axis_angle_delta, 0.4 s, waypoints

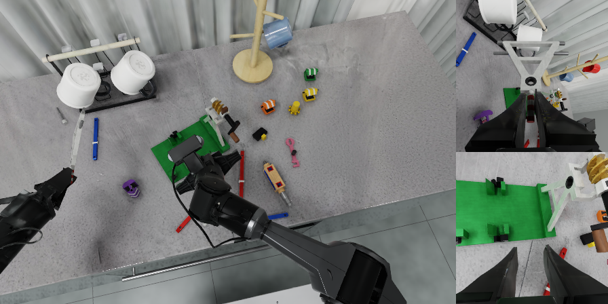R 410 -3 97, 63 -4 -77, 27 -92 28, 29. L 390 282 206, 79 -51 -34, 0 -56 83, 8. Camera 141 -2 759, 39 -7 -92, -20 -98 -1

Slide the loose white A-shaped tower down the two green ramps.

right position: -0.2 -1.7 2.2; rotation: -0.70 -0.64 -0.34 3.9; gripper: 3.0
left position: -0.5 -2.2 3.0; rotation: -0.90 0.40 0.15 21.2; gripper: 0.0
